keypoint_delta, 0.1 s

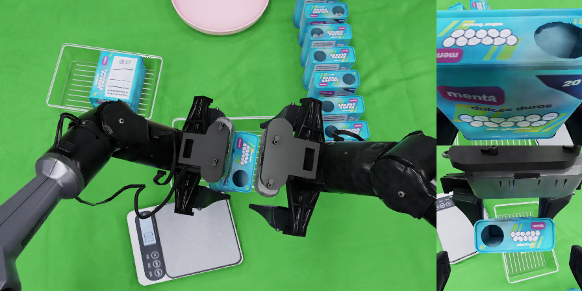R 58 666 250, -59 75 30, 15 -26 95, 99. L 15 754 285, 68 73 9, -17 27 -95, 81. Camera 948, 0 92 39, 100 0 0

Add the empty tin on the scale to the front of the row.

R500501501498501498501498506 L500498498503496505501500493
